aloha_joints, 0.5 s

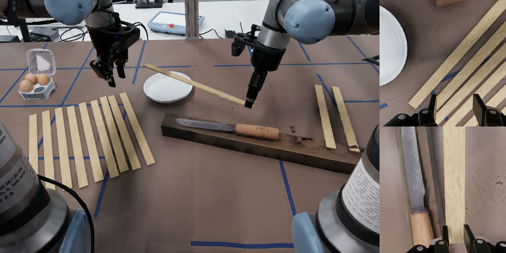R joints 94 -85 119 -118 -79 -65, 426 -163 113, -12 19 -97, 91 -36 -18, 23. L joints -92 -96 -111 -62 91 -247, 491 229 152, 0 1 -100, -91 41 1, 46. Camera -149 -14 601, 70 3 -71, 2 -100 -3
[-1.599, -1.674, -1.944, -1.086, 1.580, -4.315, 0.52, 1.634, -1.491, 2.068, -2.061, -1.378, -1.133, 0.26]

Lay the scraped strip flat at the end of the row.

[-1.858, -1.858, -1.717, -1.133, 1.581, -4.574, 0.53, 1.808, -1.473, 2.058, -2.162, -1.604, -0.908, 0.00]
